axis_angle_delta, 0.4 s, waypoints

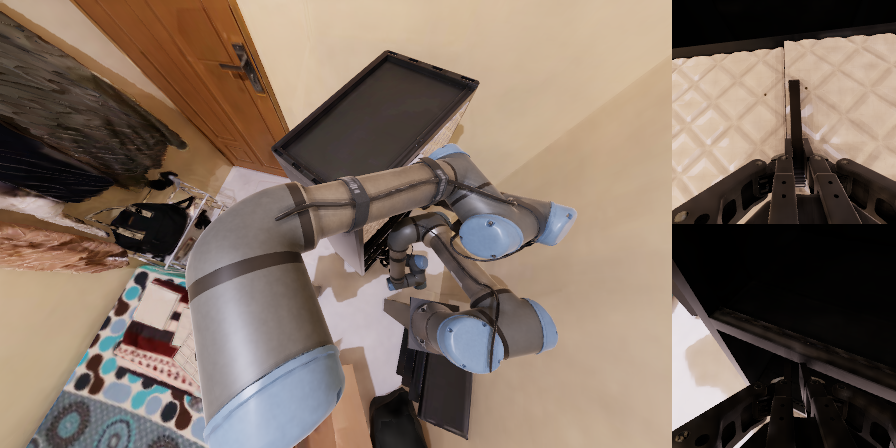R 300 -143 309, 8 71 -70, 99 -15 -3, 11. L 401 -160 1067, 52 63 -57, -77 64 1, 12. Camera 71 -20 1598, 31 15 -94, 18 -98 -10

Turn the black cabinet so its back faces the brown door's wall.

right position: -0.2 1.7 -0.1; rotation: 0.12 -0.71 0.69 0.8; gripper: 1.0
left position: -0.5 1.0 0.0; rotation: 0.48 -0.59 -0.65 3.8; gripper: 0.0
